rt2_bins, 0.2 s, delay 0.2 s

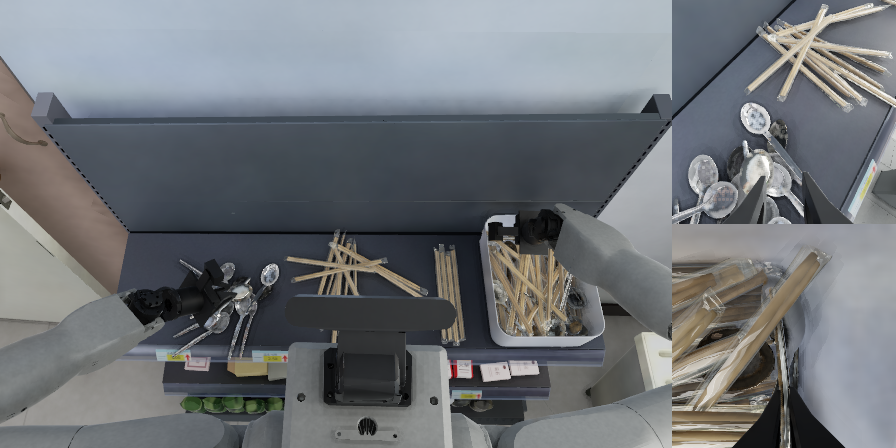R 578 -394 68, 33 8 -94, 95 -1 33, 6. L 393 288 161, 44 -62 -66, -81 -58 0, 23. Camera -48 19 1330, 46 3 -89, 2 -100 -2

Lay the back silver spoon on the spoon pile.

0 126 122 140 128 128 128 255 128 128 128 128 128 128 186
